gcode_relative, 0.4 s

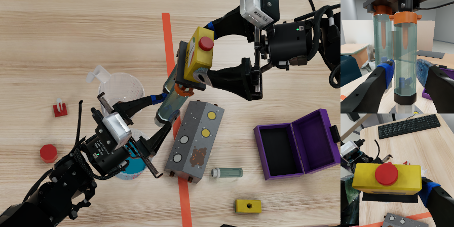R 306 39 347, 12 87 -47, 97 -21 -14, 66. L 272 64 244, 50 -80 32, -85 -53 -1, 27. Camera 1 202 865, 37 -20 -91, -8 -98 18

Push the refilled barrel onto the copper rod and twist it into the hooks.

T1 G91 G1 X0.0 Y-0.5 Z0.2 A0.0 B0.0 C0.0 S25.2
T2 G91 G1 X1.6 Y-2.2 Z17.8 A0.0 B0.0 C0.0 S0.0
